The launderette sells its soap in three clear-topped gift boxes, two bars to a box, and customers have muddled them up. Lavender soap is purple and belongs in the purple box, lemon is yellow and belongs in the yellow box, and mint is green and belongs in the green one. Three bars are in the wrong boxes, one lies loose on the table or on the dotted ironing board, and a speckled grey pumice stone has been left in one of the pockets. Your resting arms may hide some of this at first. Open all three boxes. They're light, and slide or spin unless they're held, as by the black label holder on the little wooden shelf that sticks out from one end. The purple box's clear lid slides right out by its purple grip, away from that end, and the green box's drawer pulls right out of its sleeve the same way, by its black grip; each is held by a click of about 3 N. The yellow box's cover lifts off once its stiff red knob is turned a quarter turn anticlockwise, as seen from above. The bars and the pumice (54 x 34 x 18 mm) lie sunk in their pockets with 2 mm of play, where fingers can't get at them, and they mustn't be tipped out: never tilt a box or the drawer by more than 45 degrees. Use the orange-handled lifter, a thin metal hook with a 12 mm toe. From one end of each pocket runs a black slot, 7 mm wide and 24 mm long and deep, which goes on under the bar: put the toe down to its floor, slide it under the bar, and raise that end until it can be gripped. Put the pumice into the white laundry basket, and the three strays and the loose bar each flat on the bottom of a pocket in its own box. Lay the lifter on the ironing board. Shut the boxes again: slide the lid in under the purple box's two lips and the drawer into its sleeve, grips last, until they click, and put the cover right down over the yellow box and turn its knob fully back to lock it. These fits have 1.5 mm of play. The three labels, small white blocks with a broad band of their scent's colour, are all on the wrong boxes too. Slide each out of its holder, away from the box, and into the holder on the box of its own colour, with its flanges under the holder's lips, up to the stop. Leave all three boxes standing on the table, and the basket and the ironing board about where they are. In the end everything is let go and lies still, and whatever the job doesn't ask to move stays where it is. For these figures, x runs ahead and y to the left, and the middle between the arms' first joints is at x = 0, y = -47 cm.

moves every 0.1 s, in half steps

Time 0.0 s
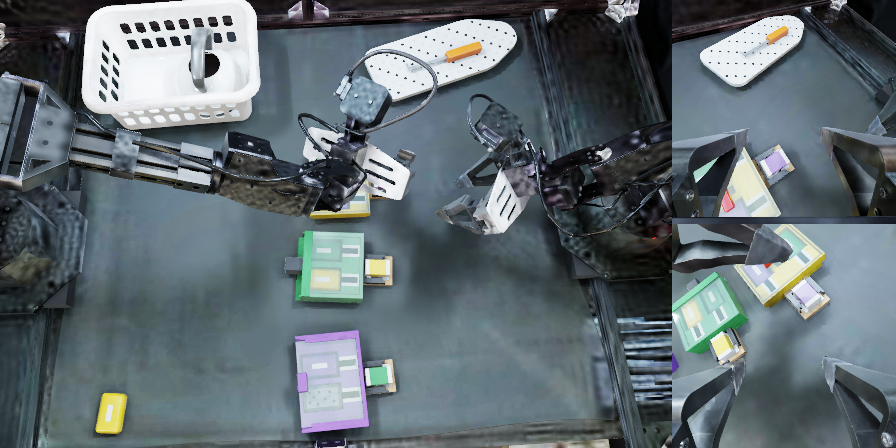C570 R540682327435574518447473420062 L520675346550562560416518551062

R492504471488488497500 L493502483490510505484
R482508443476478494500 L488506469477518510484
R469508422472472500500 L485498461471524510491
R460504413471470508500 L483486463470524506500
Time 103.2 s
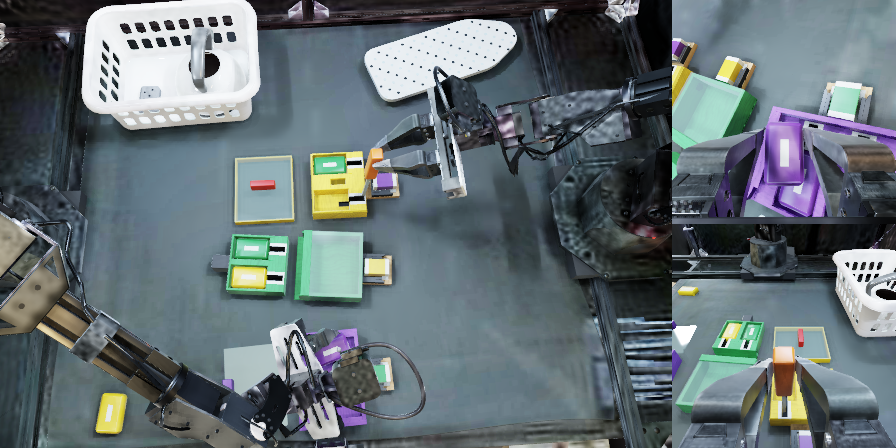C570 R512666335406534494506500400016 L502697277547573549463466587032

L500458500
L502448498
L505442486499502488490
L504442474500506478490
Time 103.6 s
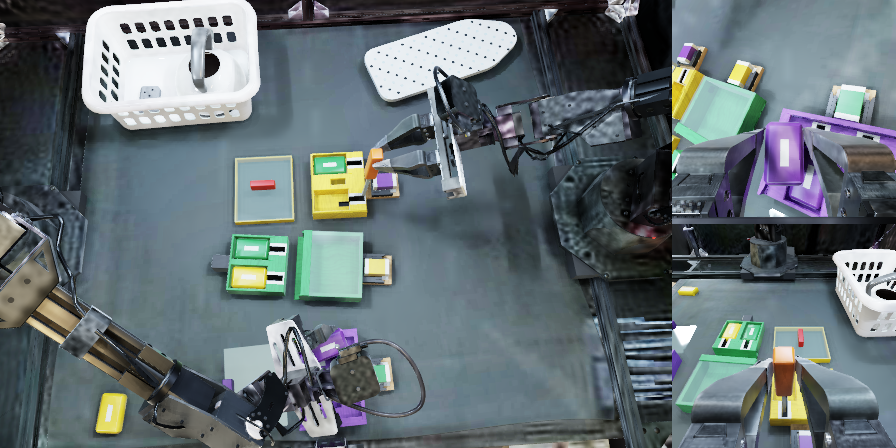C570 R512666335406534494506500400016 L502692278548572550462465586032

L501456460501518460490
L498468448500528448490
L494480437492540447490
L495482433483548451490
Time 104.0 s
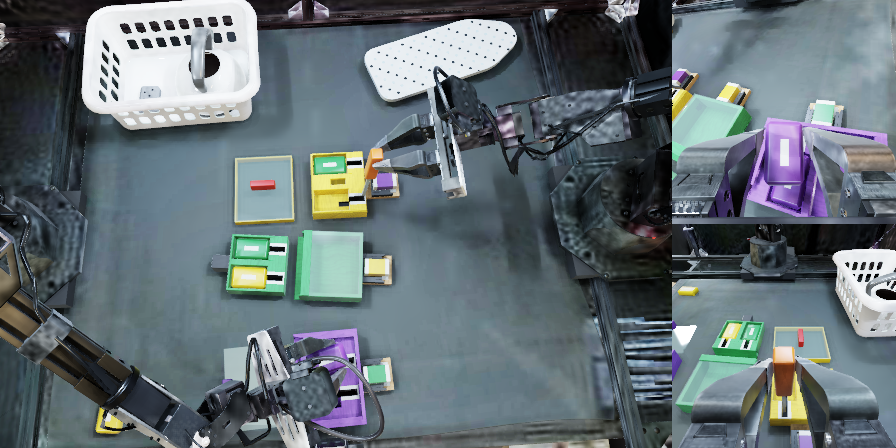C570 R512666335406534494506500400016 L501689271573556539467479592032

L494488437473550460490
L492494439464550469490
L494510449475536484490
L495524464488522493490
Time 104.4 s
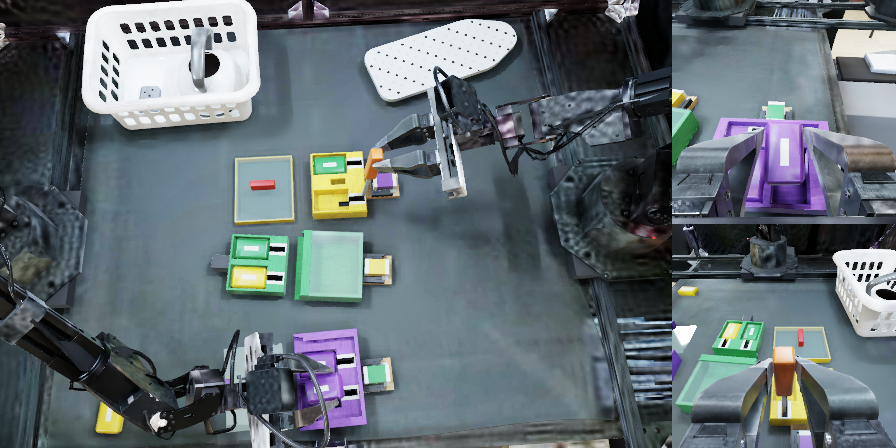C570 R512666335406534494506500400016 L500690262587547511487501599032

L499518482498510496490
L499516492
L498508496
L498506496
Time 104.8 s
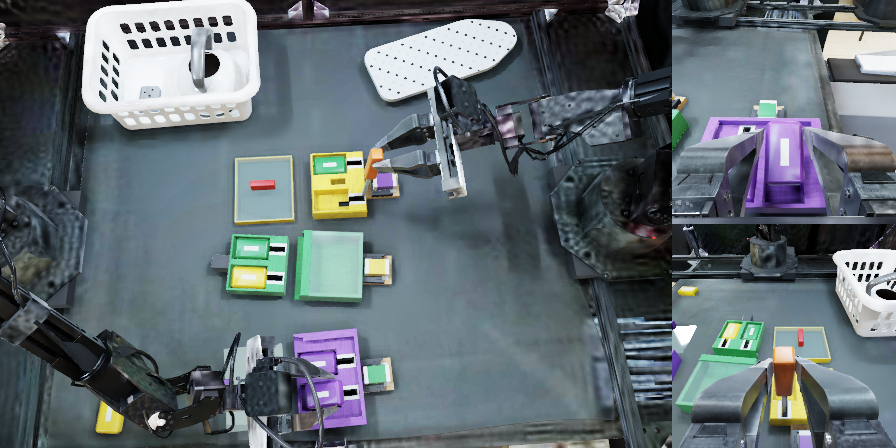C570 R512667335406534494506500400016 L500691260589546507491503600032

L500506496
L498504496
hold
hold
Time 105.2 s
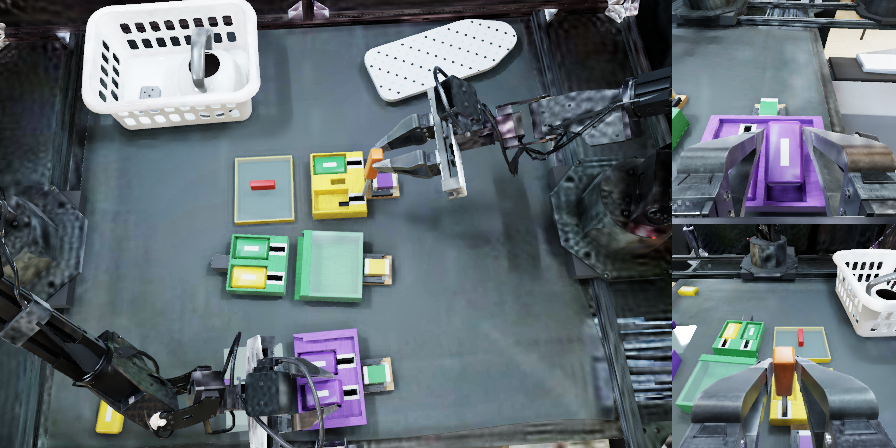C570 R512667335406534494506500400016 L500692260588546508490502600032

hold
hold
L500506498
L498512500502500502490
L498512498
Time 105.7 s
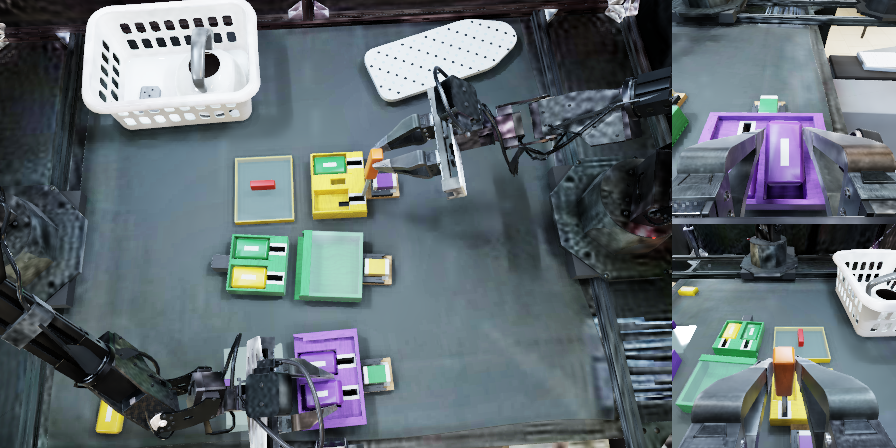C570 R512667335406534494506500400016 L499694260588547508491501600032

L500512500
L498512496498504498490
L500512496494508494490
L498514500496506504490
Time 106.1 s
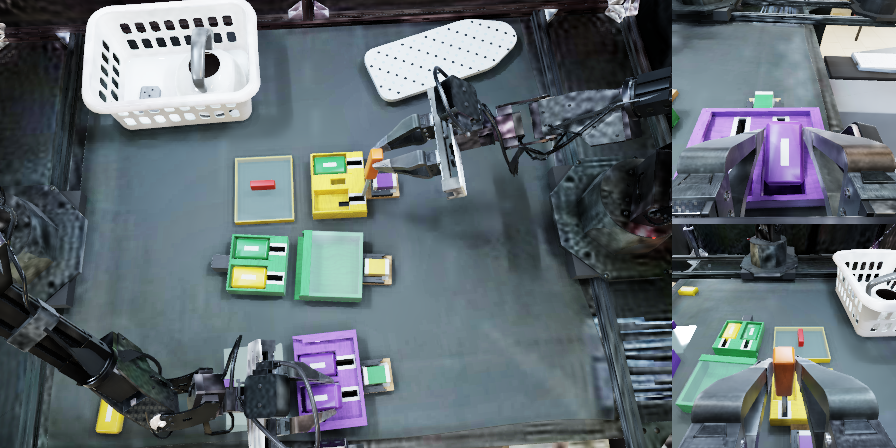C570 R512667335406534494506500400016 L499695259589545505493503600032

L500514500499504514490
L502510506498502522490
L508500507494498524490
L510492507492498524490
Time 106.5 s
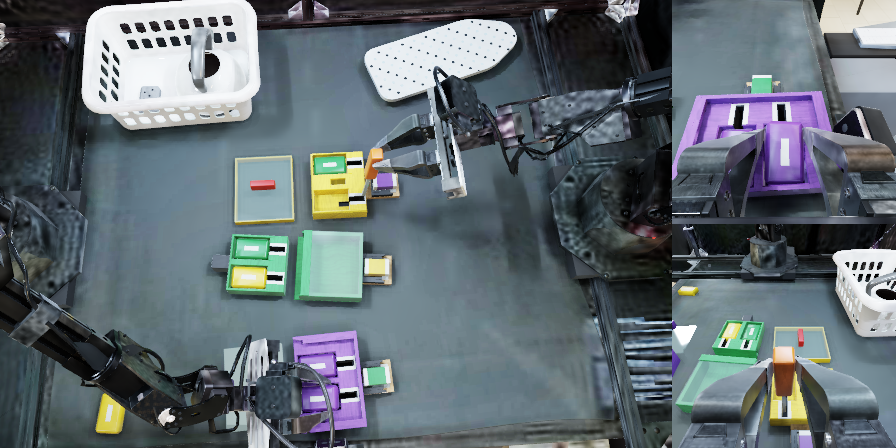C570 R512667335406534494506500400016 L498699259583555503495501600032

L508492505492496524490
L506494506492496526490
L506492504490496525490
L506492504491496517490
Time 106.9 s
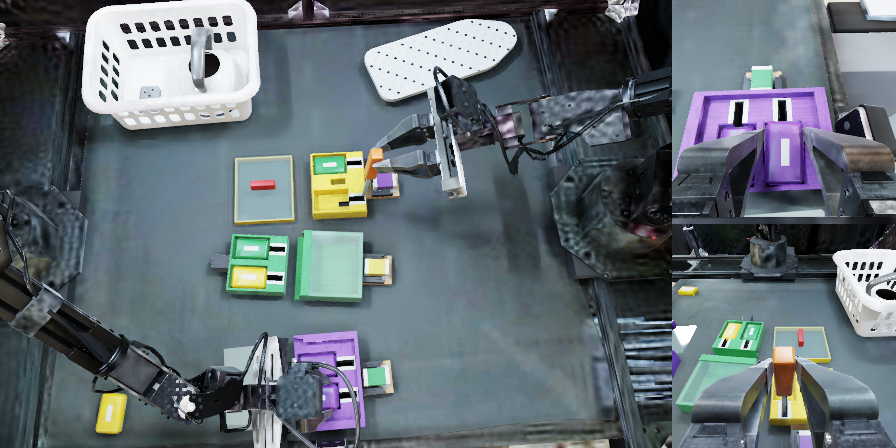C570 R512667335406534494506500400016 L498699259573569503496500600032

L506490502491494507490
L506490504492494501490
L500500500500500500490
L500500500
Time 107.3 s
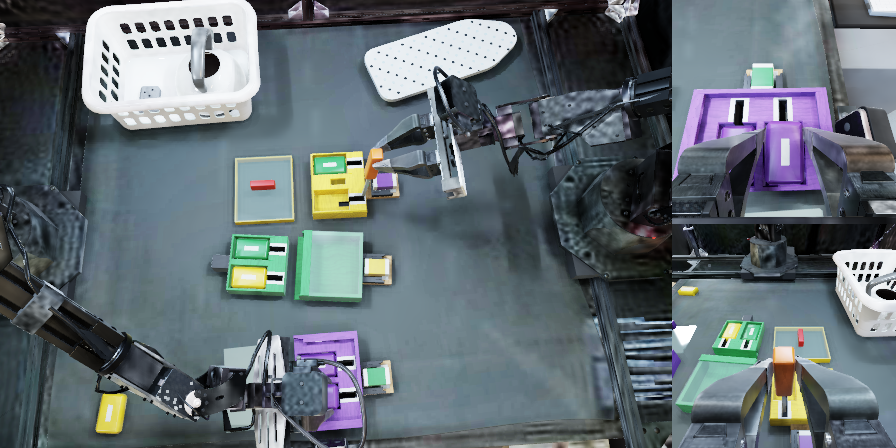C570 R512667335406534494506500400016 L498699259571570503495502600032

hold
hold
hold
R489484489500502502490 L498500500
R476464476500502504490 L496498500
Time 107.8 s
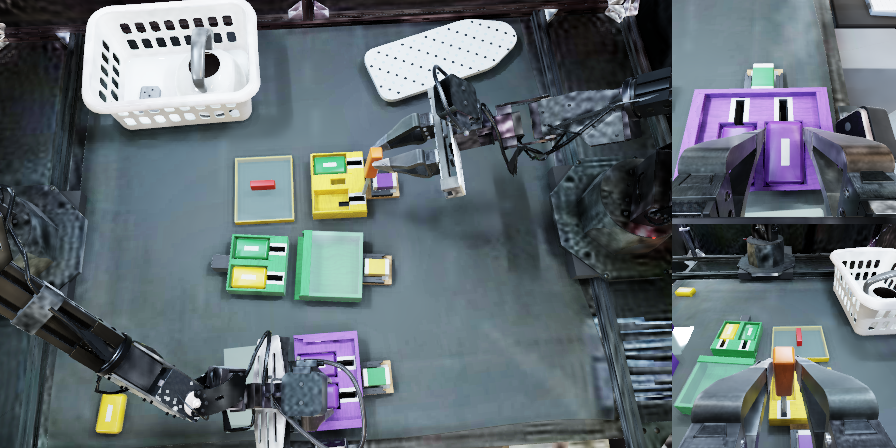C570 R511666335406534496504499400016 L498699259571570503495501600031

R450464446499498508490 L492498499
R429474423501496510490 L492496499
R418490414499500508490 L488496501
R416496412498504506490 L488494499
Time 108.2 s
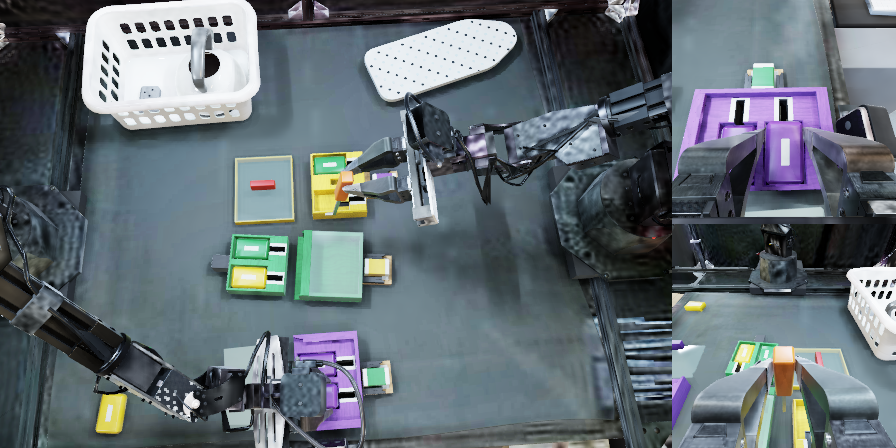C570 R500663323405530496505502400016 L498699259571570503495501600031

R416494414496508504490 L488494499496498500514
R416494412496510502490 L488496499496498500511
R418496416496514500490 L490496495498500500513
R422502416494518496490 L492496499
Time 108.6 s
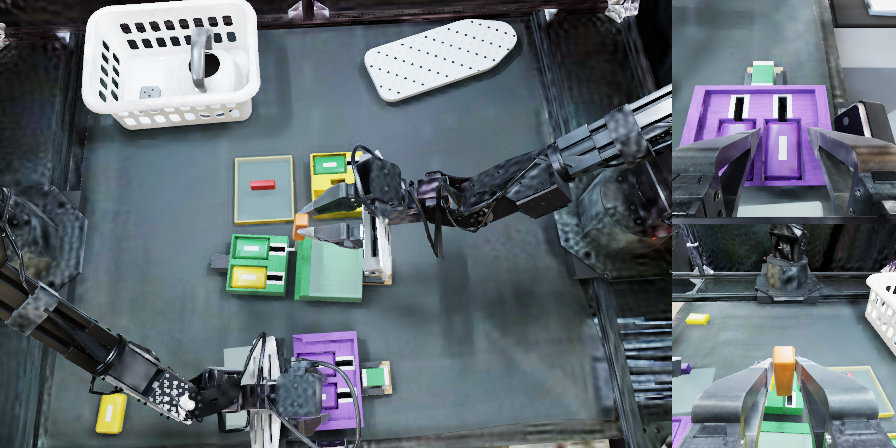C570 R485664309405531502499502400016 L497699259571570503495501600040

R444516440494514498490 L494476500
R467528458494506500490 L494458502
R483516481 L488434503
R491500489 L484412505
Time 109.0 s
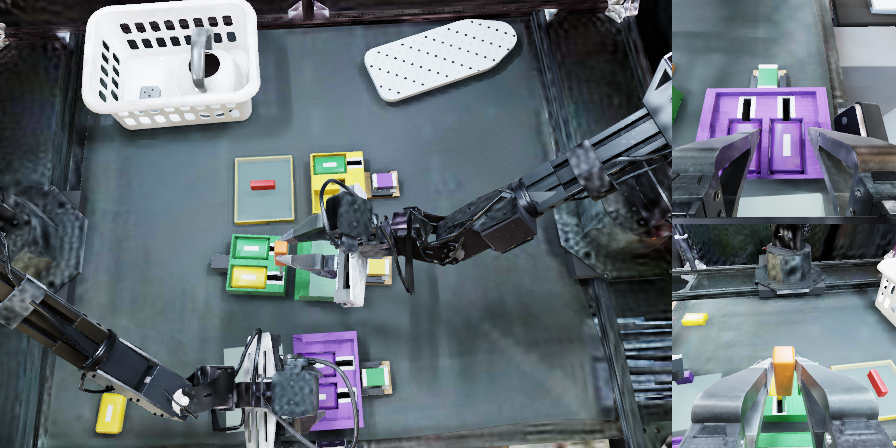C570 R480670304406534506493500400016 L495694260570571504495500600041

R495488490 L462432531501504490500
R497484490 L444456560507506480500
R497484490 L434480580512510479500
R497484490 L432492589513514481500
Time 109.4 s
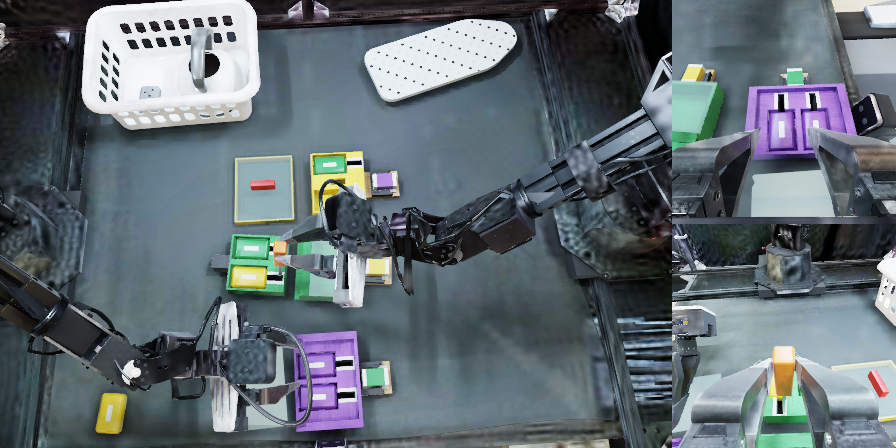C570 R480670304406534506493500400016 L485688270577564504497497600041

R497486490 L429500595511516485500
R499488490 L431502603507514486500
R500490494 L428506605501510490500
R500492498 L427510603497508492500
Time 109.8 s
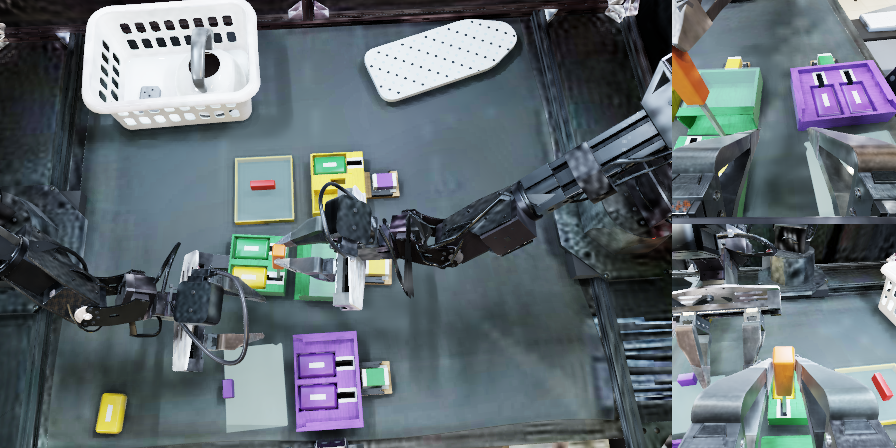C570 R479669302406533505494500400016 L473689287582557500503496600041

R500492500 L429514599490504497500
R500492500 L431520597488500501500
L453538569492500501500
L475552542
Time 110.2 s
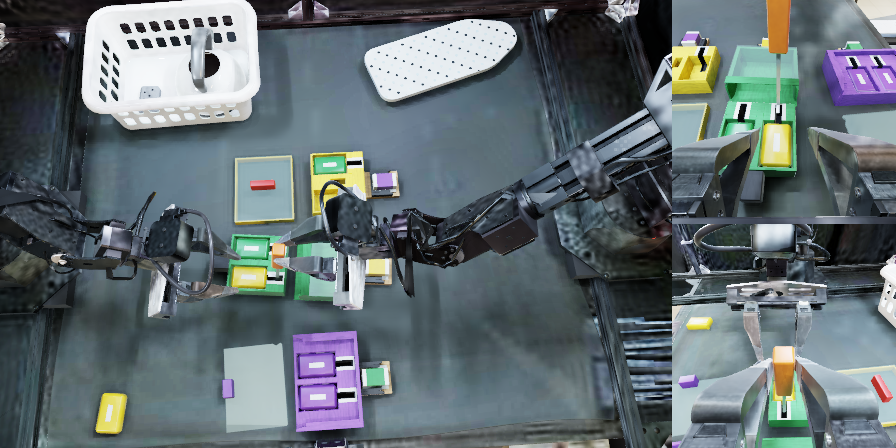C570 R479669302406532505495500400016 L465692301583556496503504600041

L489542517
L491526507
L493514508
L493512508
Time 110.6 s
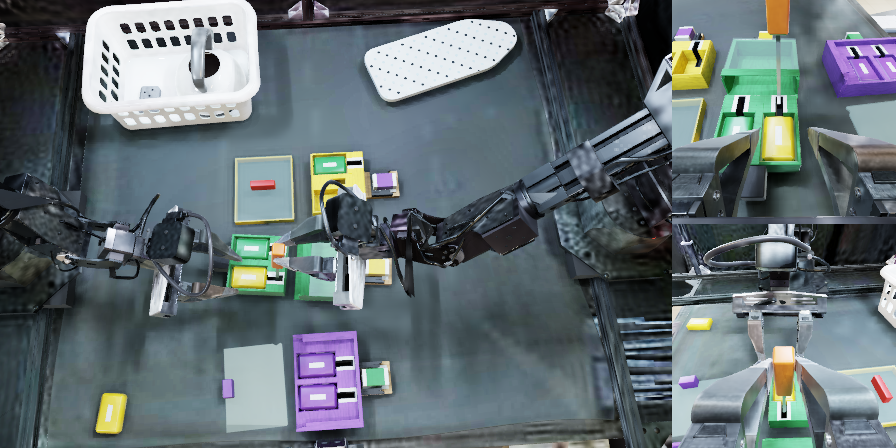C570 R479668302405532505494500400016 L464695302583555494505503600041

L493510510
L493510510
L493508508
L496506504
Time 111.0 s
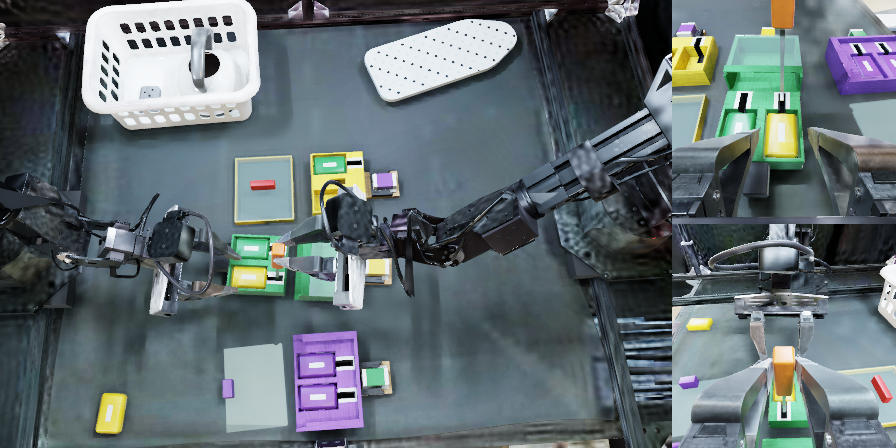C570 R479668302405532505494500400016 L464696302583556495504503600041

L498502502
hold
hold
R500506502 L498508502502498502500
R498510502 L498514502
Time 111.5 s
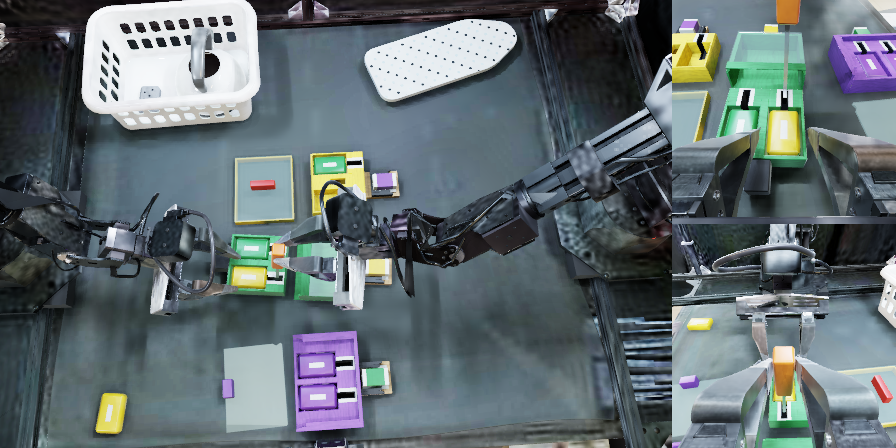C570 R479668302405532505495500400016 L464697303583556496503503600041

R500514502500498502490 L498516500
R500518500 L498514496
R502522504 L498510494
R503524508 L498504494
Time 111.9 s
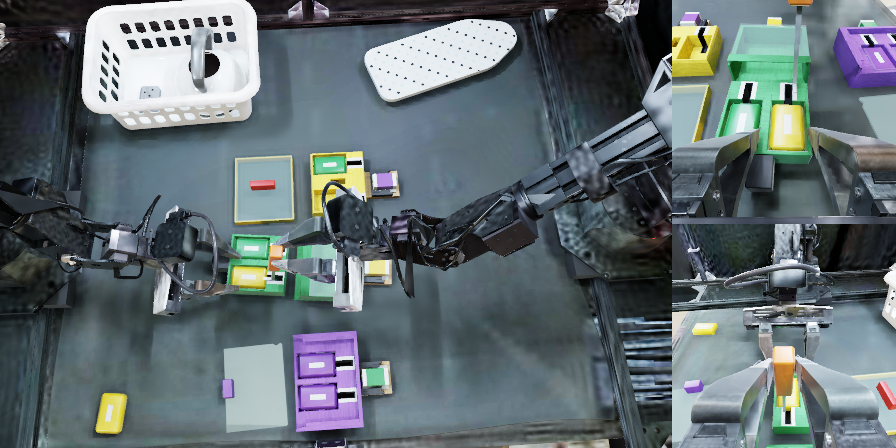C570 R479667301404529503496499400016 L463699304582557497502502600041

R503524508 L499502492
R503524508 L498502494
R503524510 L498500494
R503522508 L499500492
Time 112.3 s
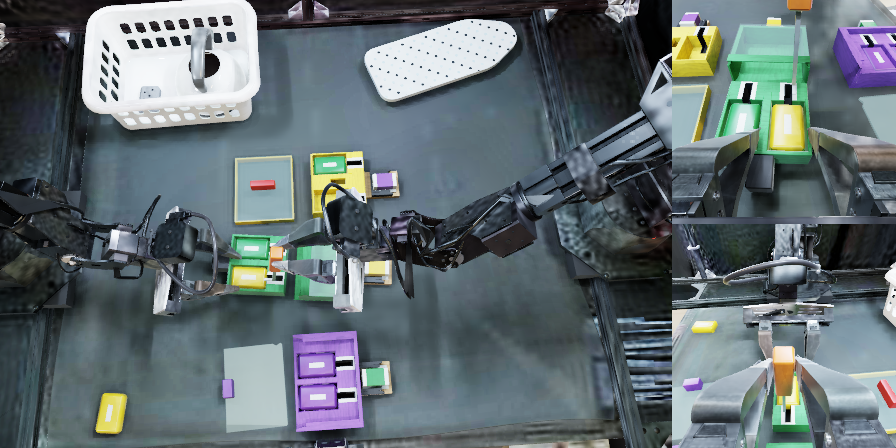C570 R479669301405530503496499400016 L463699304582557497502502600041

R503516508 L498500494
R502510506 L500500496
R502506506 L498500496
R500502504
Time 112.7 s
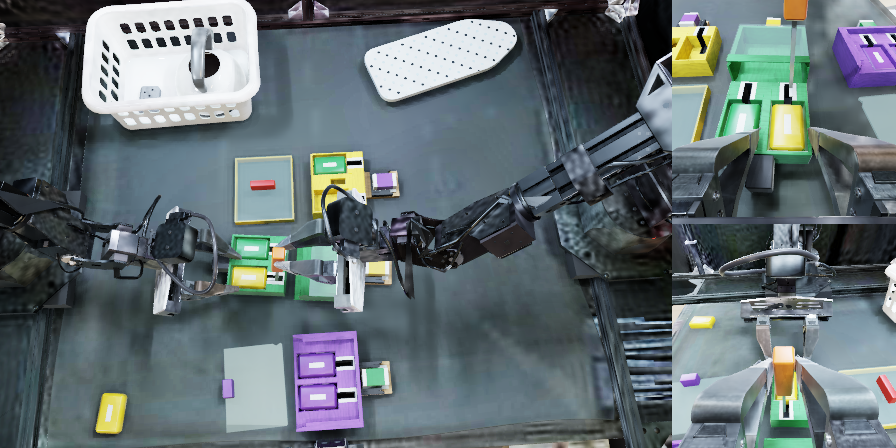C570 R479670302405531504496500400016 L463699304582557497502502600041

R500502504
hold
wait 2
R500504500
R500508500502500498490
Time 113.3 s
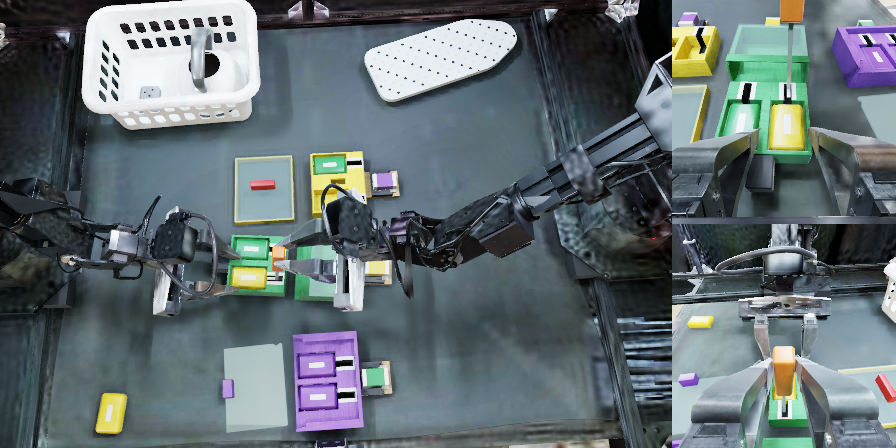C570 R479671302405531504496499400016 L463699303582557497502502600041

R500510500
R500512500502500496490
R500514500
R500516500
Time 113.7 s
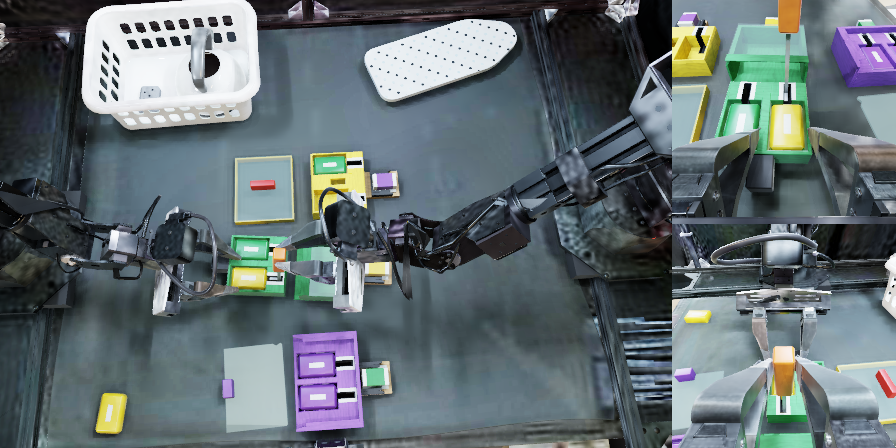C570 R479673302406533504495500400016 L463699303582557497503502600041

R500514498502500496490
R498510500
R494510500500500498490
R490510499498500498490
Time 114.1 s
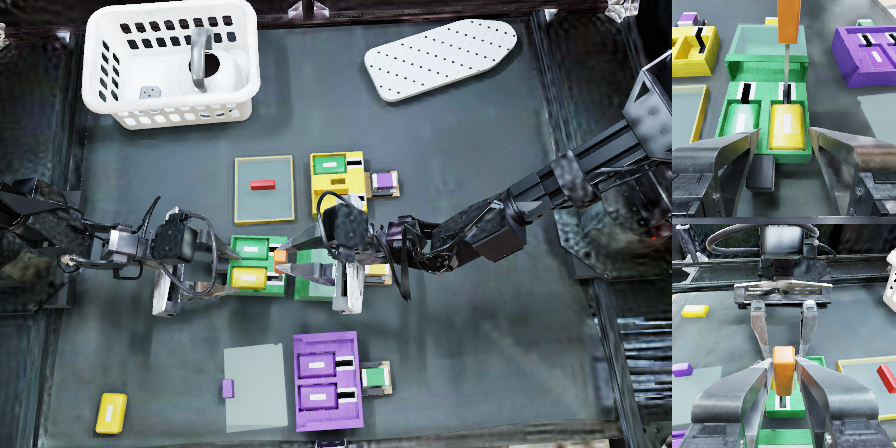C570 R479675302406534505495501400016 L463699303582557497503502600041

R488508499
R490502499
R492496497
R500500500
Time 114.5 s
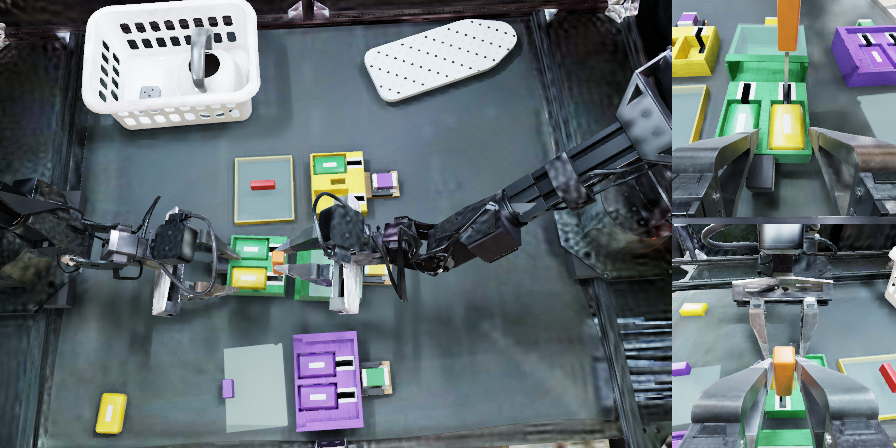C570 R479677302407535505495500400016 L463699303582557497503502600041

hold
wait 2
R498500498
R494496498
R492492497
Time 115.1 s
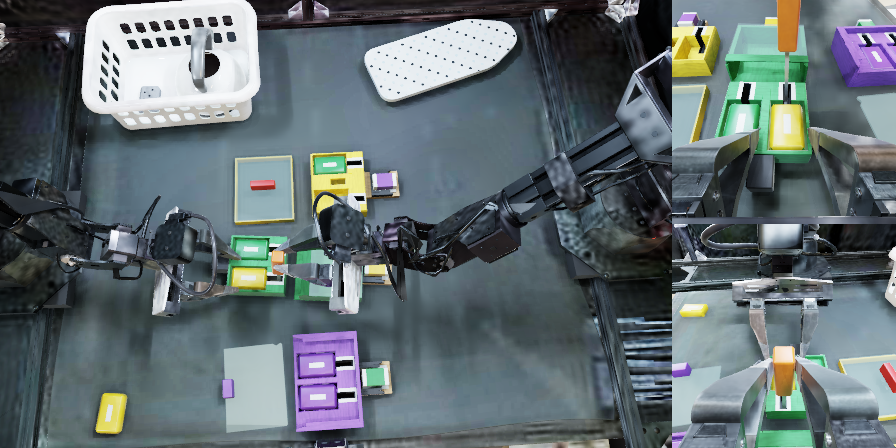C570 R478677302406535505495500400016 L463699303582557497503502600041

R488492497
R484496497
R480494499
R480496501500500498490
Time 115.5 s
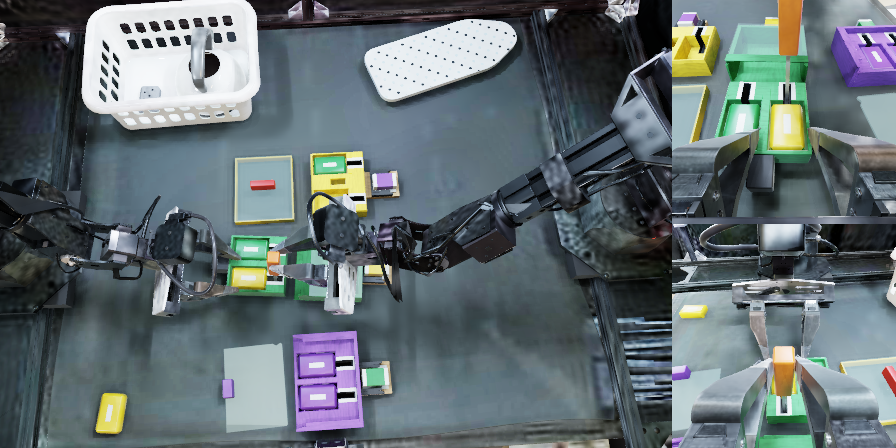C570 R477677302407535505495500400016 L463699303582557497503502600041

R480496501
R484496501
R490496499
R494490500
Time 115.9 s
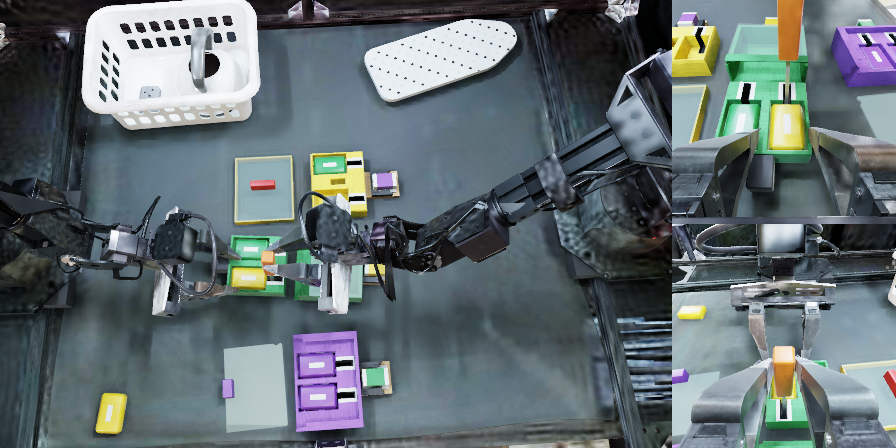C570 R475677302407536505495500400016 L463699303582557497503502600041

R494484500
R496478500
R496474500
R496470500500500506490
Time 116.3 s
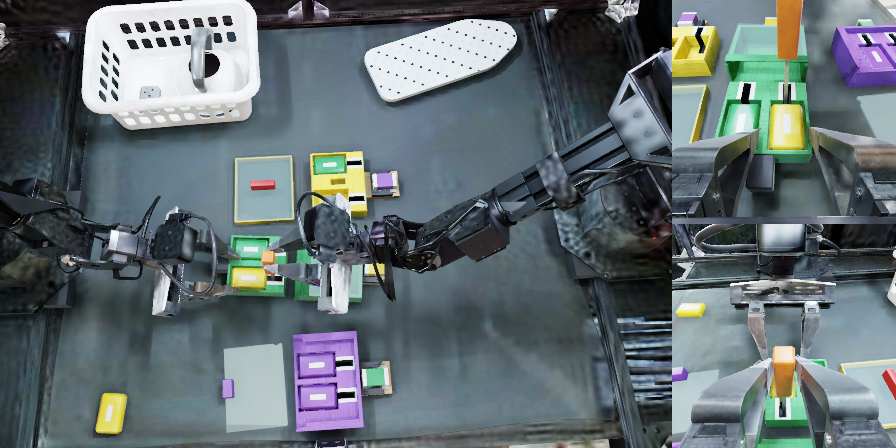C570 R475677302407538505495501400016 L463699303582557497503502600041

R496462498499500510490
R496458500499500512490
R498458498499500512490
R500466498499500508490
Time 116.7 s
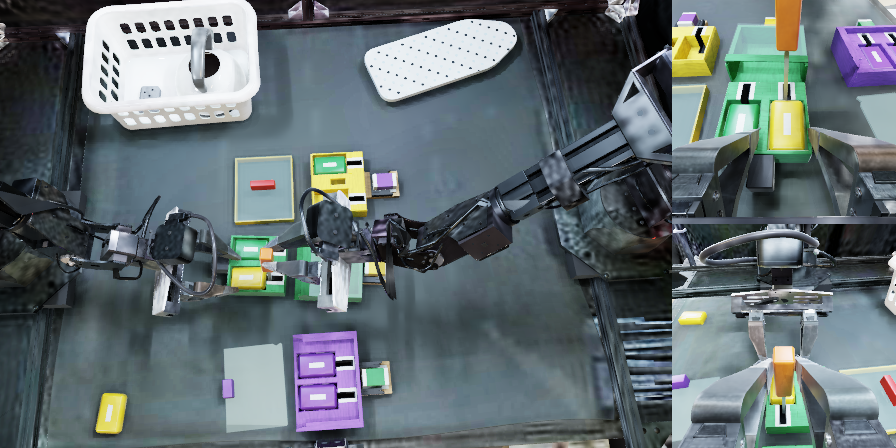C570 R475674303406534505495500400016 L463699303582557497503502600041

R500472496500498506490
R500476498
R500478496
R498480498
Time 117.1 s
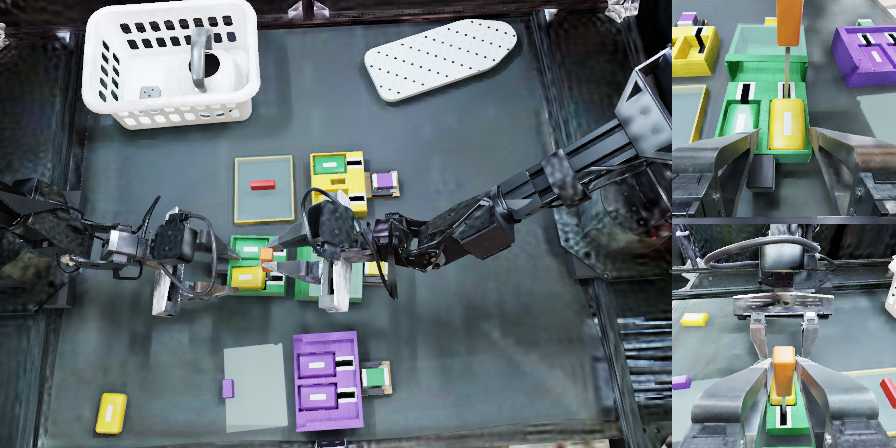C570 R475673302406534505495501400016 L463699303582557497503502600041

R498480500
R498484500
R498490500
R500494498
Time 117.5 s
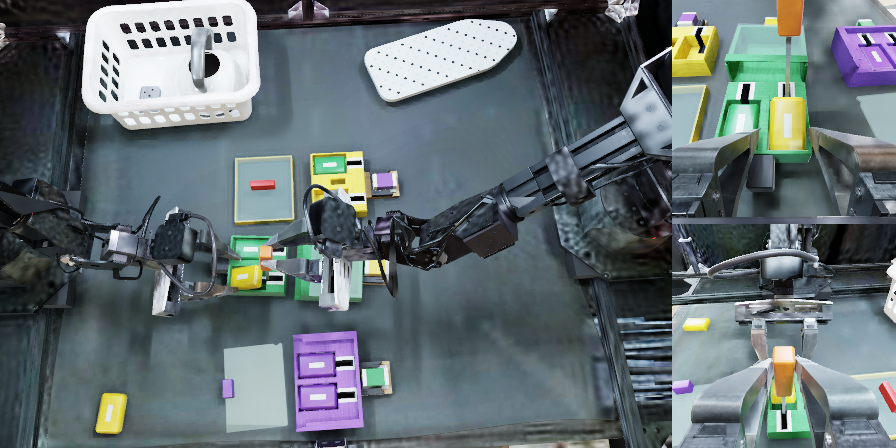C570 R475671302405532504495500400016 L463699303582557497503502600041

hold
hold
hold
hold
L502492500
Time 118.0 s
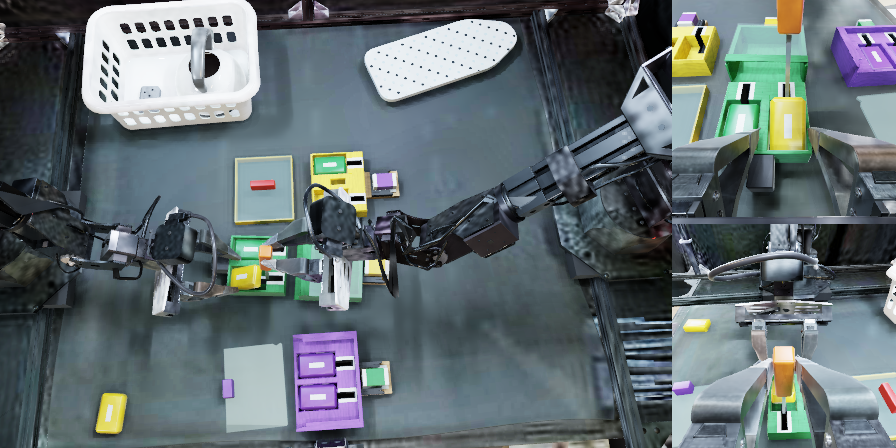C570 R475671302405532504495500400016 L463699303582557497503502600041

L502486500
L504484500500500496500
L510484501501500492500
L520492501499500484500
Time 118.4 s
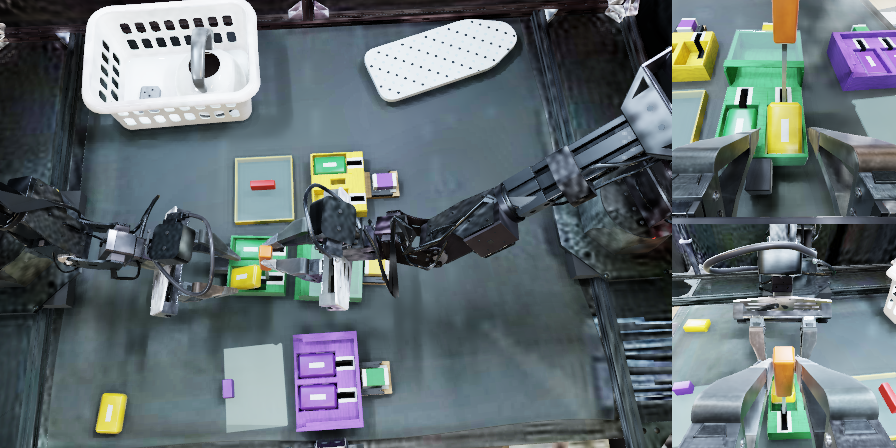C570 R475671302405532504495500400016 L464697302584555495504502600041

L528496502500500476500
L530504500500500474500
L530506500500500474500
L522504504499498482500
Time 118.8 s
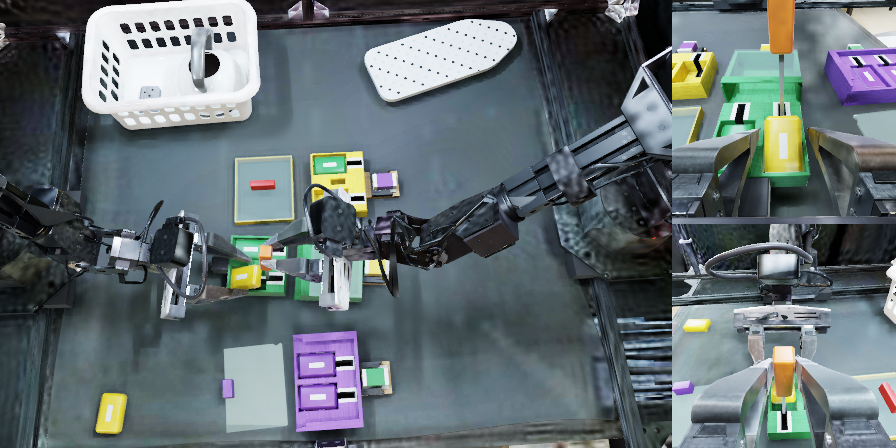C570 R475671302405532504495500400016 L468698302590543495505501600041

L516500503501498490500
L512498503
L508498503
L508498503
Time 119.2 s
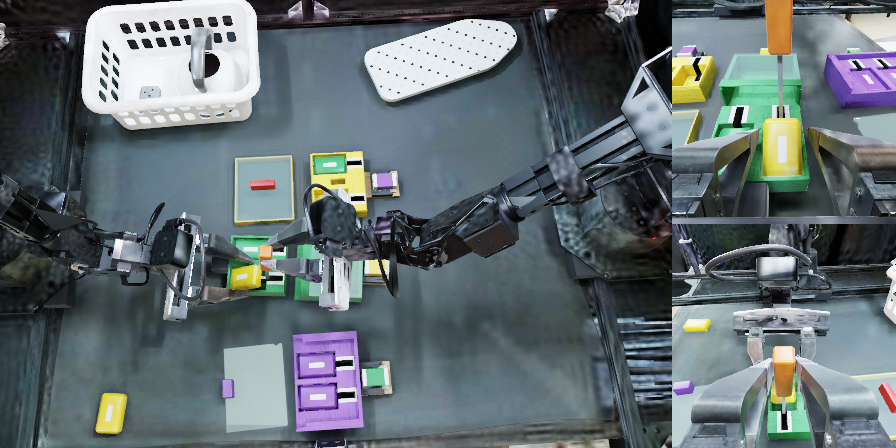C570 R475671302405532504495500400016 L469698302591541495505501600041

L508498505
L506498504
L504498502
hold
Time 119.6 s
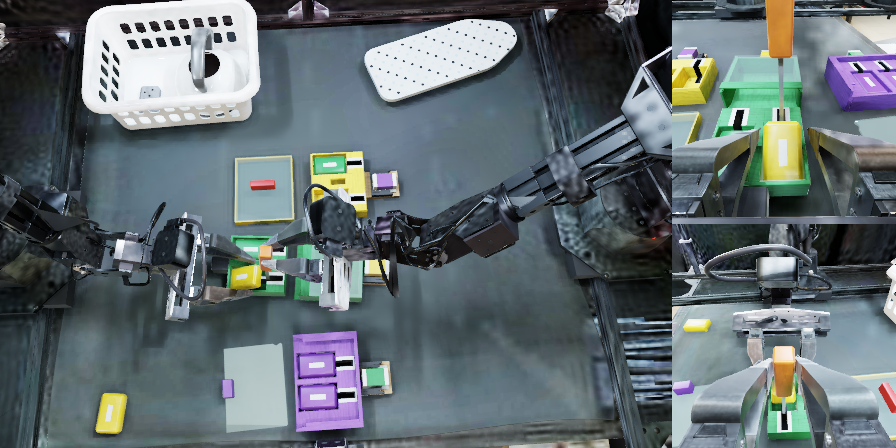C570 R475671302405532504495500400016 L469698302591540495505501600041

hold
hold
L500500500500500500460
L500500500500500500460
L500500500500500500467
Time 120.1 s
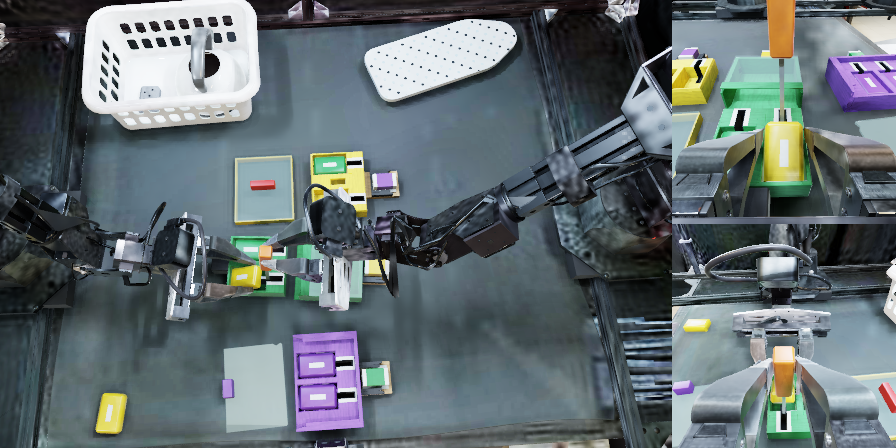C570 R475671302405532504495500400016 L469698302592540495505501600033

L500500500500500500467
L500500500500500500467
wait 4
L502488500
L502474500
R508494501 L502462502
R520486499 L502456502
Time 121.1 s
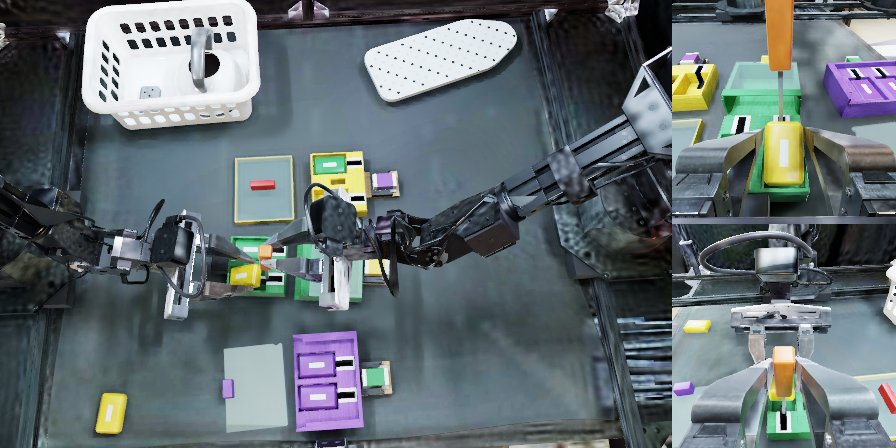C570 R475670302405532505495500400016 L470694302591540495505501600033

R528484500 L498450506
R534488496 L491444509
R544472495500496498490 L522460536498494502490
R557458494498492496490 L554480564494488506490
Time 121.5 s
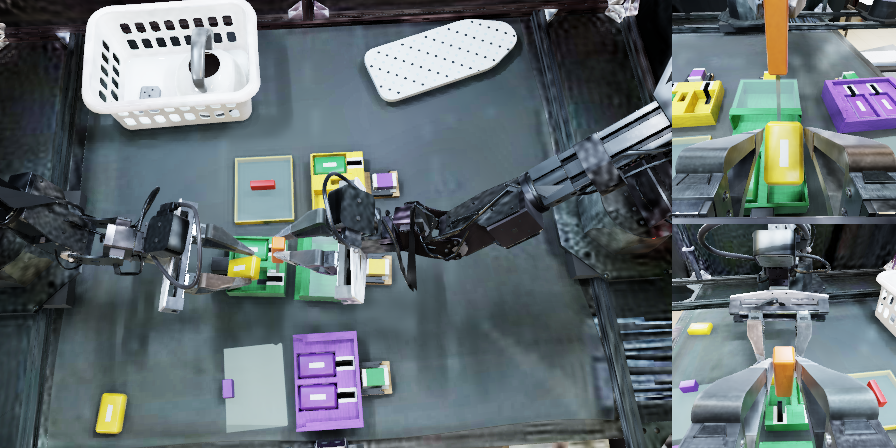C570 R480666303405531505495500400016 L470687302591540495505502600033

R580474502491484489490 L580494588494486506490
R600498509485474481490 L590498593496486504490
R615524520492476471490 L594500591500490504490
R622536531502480466490 L592502587502492504490
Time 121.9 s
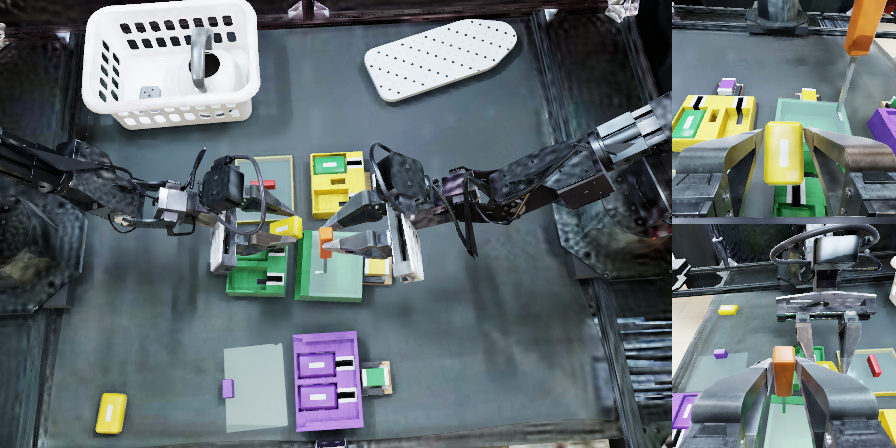C570 R498661305409540490508491401016 L487687319590544501496505600033

R629540525507484464490 L594504589504496506490
R631542525511486465490 L594506589506498506490
R628542529511490465490 L571520569506498504490
R628544527510492467490 L547532549506500502490
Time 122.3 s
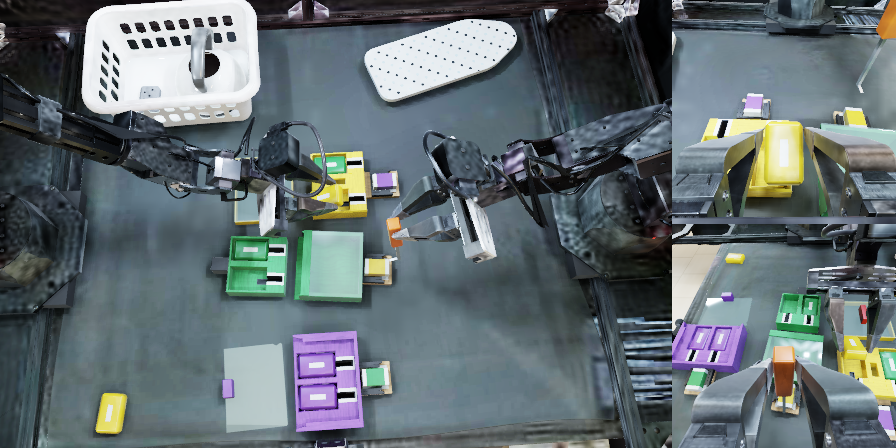C570 R520664309419556485515494401016 L501691332588547504494503600033

R620550527513494465490 L526522524
R614556526517494463490 L515502513
R577566517514496473490 L507490509
R541576511507500482490 L505488508
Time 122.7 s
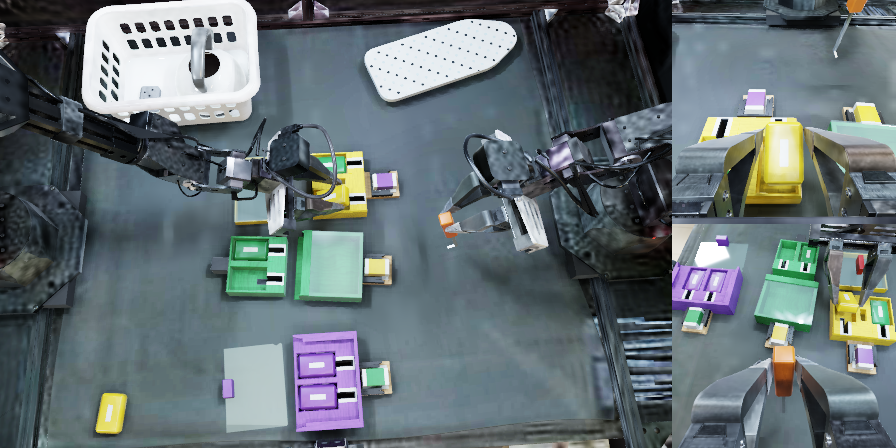C570 R535669313427567487517499402016 L502694333588548503495502600033

R518560505503500490490 L505488508
R510540503501500492490 L505488508
R508526501501500492490 L505490508
R506524500501502492490 L504492504
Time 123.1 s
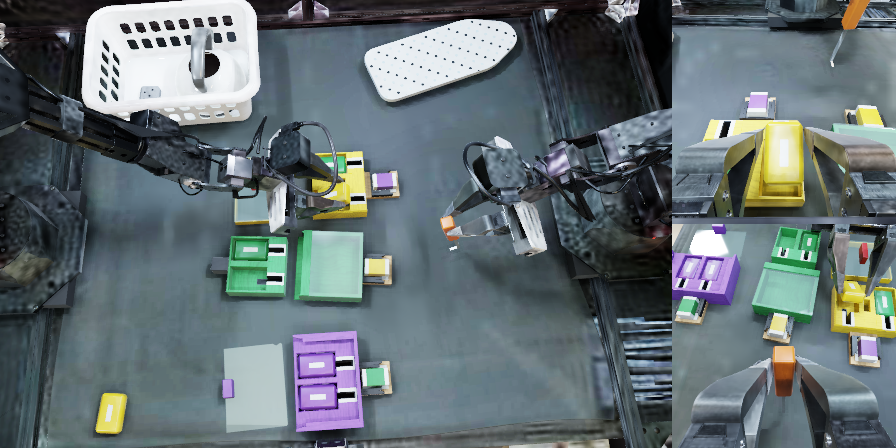C570 R537674313428569487517500402016 L503693334588548504495502600033

R506524500501500492490 L502494502
R506524500501500492490 L502494500
R504516500 L502494500
R502508500 L500496500
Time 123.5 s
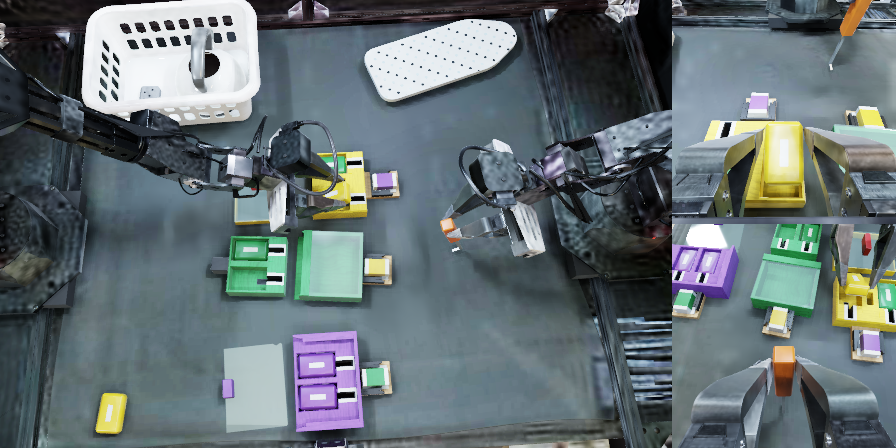C570 R537676313430571487517500402016 L503693334588548504495502600033

R502504500 L500496500
hold
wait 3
L498502500
L498510502500500502490
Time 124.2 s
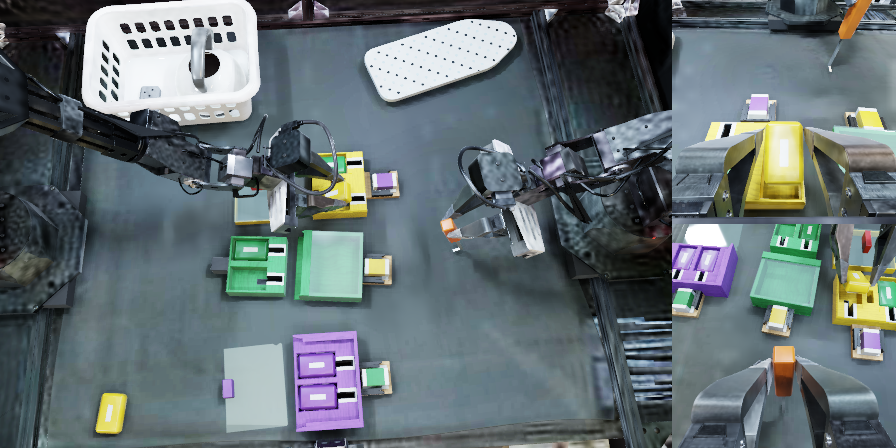C570 R537677313431571488517500401016 L503692334588547504495502600033

L498514502
L496520502498498502490
L498526502496498502490
L498532502494498502490
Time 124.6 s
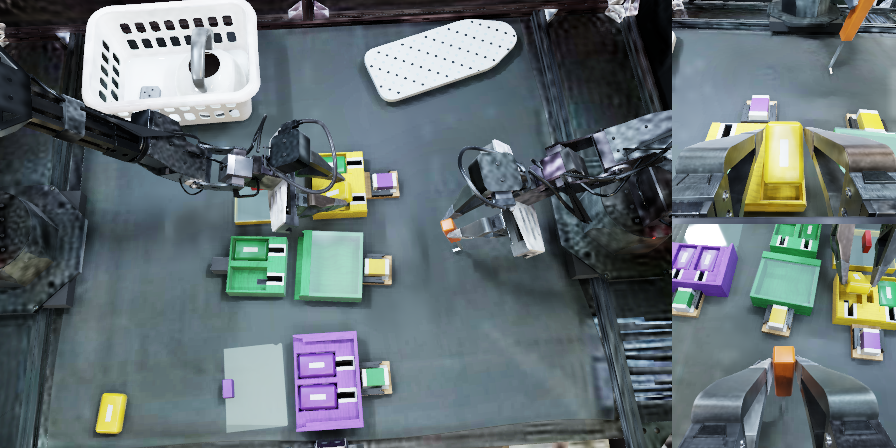C570 R537677313431571488517500401016 L504693335589546504494503600033

L500532502495498512490
L500528502497498518490
L500526500498500526490
L500520498498502528490
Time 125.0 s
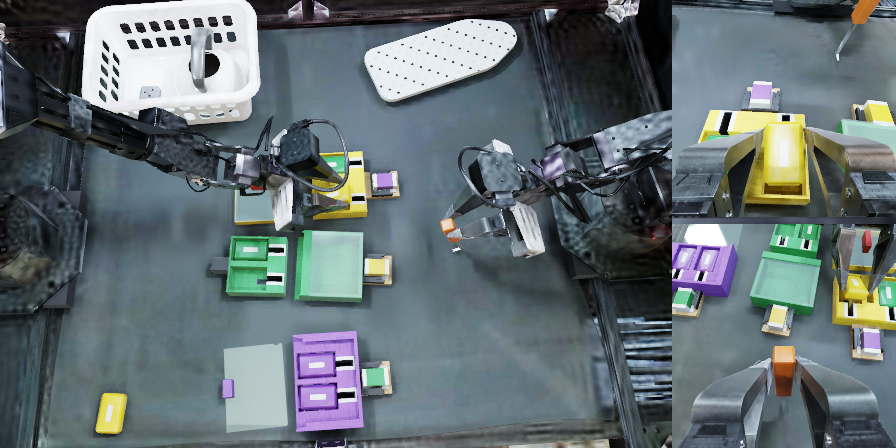C570 R537677313431571488517500401016 L503697335583555504492506600033

L500514496498502528490
L502506496500502526490
L502502498502504522490
L502500496505506518490
